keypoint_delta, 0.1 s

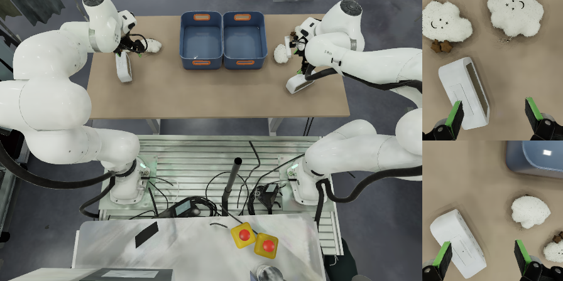R 362 934 701, -16 98 14, -8 -15 98, 83. L -365 946 758, 2 99 17, 100 -1 -4, 83. Camera 1052, -1 94 35, 100 1 0

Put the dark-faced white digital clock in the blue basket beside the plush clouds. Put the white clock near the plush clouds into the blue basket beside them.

R511502497514500492496505491 L484499504498502497498502487
